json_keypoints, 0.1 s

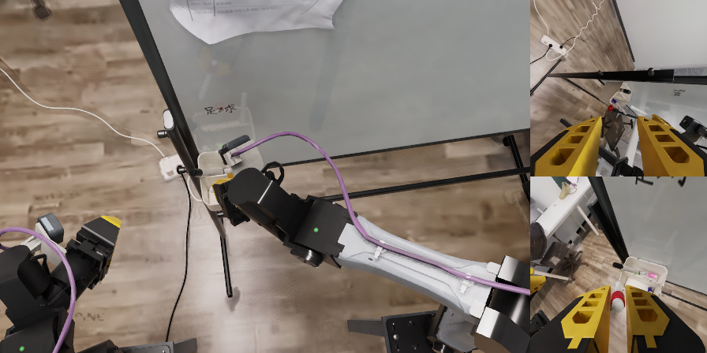R 295 64 1128, 59 50 -63, 45 -85 -26, 14. L 234 268 1109, 73 -44 -52, 36 -40 84, 40. Camera 61 23 1914, 29 -3 -96, -11 -99 0
{"right": {"points": [224.1, 2.9, 1203.2, 287.5, 78.1, 1132.3, 302.8, 49.0, 1123.4]}, "left": {"points": [146.3, 320.5, 1171.8, 244.9, 256.0, 1134.1, 223.1, 279.9, 1083.8]}}

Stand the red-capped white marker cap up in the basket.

{"right": {"points": [220.7, 25.6, 1198.6, 293.7, 72.8, 1115.4, 302.8, 55.1, 1115.7]}, "left": {"points": [146.7, 320.0, 1172.5, 245.3, 255.8, 1134.2, 222.7, 279.4, 1083.7]}}
